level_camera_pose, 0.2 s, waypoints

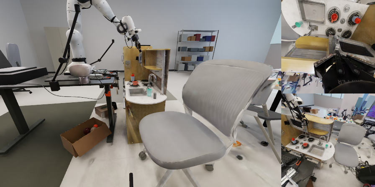R -5 0 1310, 37 92 11, -27 0 96, 0. Camera 468, 0 35 94, 100 0 0
R499500577537592511473500596000

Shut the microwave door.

R508500578540591510475500597000
